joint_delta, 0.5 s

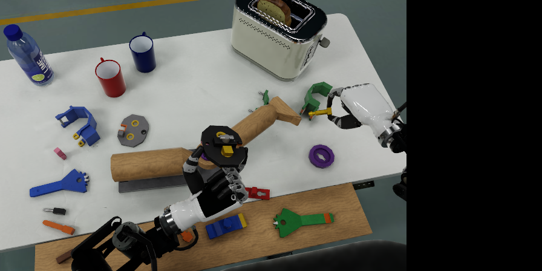R joints 32 -62 33 93 -94 -15 -11, 471 -338 169, 34 65 -69, 92 -6 40, 16, tips -58 128 174, -66 169 193, -64 126 142, -82 132 131, -102 138 120. L joints -29 13 -30 -89 -67 -13 25, 362 -51 282, 71 -19 67, -5 -97 -23, 80, tips 18 105 182, 17 215 187, 28 136 142, 50 141 136, 71 145 129. Camera 98 30 867, 46 -8 -89, -17 -99 0

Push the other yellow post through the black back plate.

R548426508554394506609484i500500500 L500500500500500500500457t500500500i500500500m500500500r500500500
